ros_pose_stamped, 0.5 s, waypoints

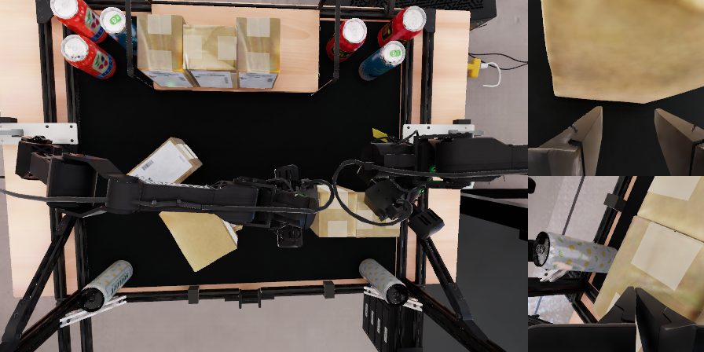R -130 -291 170, -74 6 -67, 63 43 -65, 0. L -127 -131 78, -25 -60 -76, -95 -1 32, 34. Camera 6 6 751, -8 -7 -99, 0 -100 7
right_pose: {position: {x: -0.1304, y: -0.2908, z: 0.1700}, orientation: {x: -0.497, y: -0.767, z: 0.191, w: 0.358}}
right_gripper: {position: 0.0000}
left_pose: {position: {x: -0.1272, y: -0.1315, z: 0.0784}, orientation: {x: 0.701, y: -0.622, z: 0.115, w: 0.330}}
left_gripper: {position: 0.0345}

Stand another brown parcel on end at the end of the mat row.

right_pose: {position: {x: -0.1223, y: -0.1999, z: 0.1941}, orientation: {x: -0.581, y: -0.733, z: 0.083, w: 0.344}}
left_pose: {position: {x: -0.1512, y: -0.0485, z: 0.1666}, orientation: {x: 0.739, y: -0.557, z: 0.190, w: 0.328}}
left_gripper: {position: 0.0298}
